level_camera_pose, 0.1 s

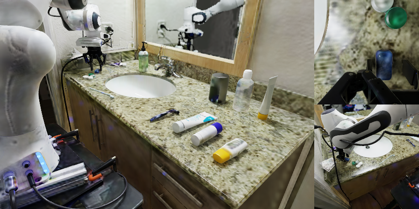R -359 349 1204, 0 100 -2, -100 0 7, 52. Camera 373, 1 43 90, 100 -2 0
R410587551500600498400500507052

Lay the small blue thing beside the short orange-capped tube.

R411590552500600500400500507052
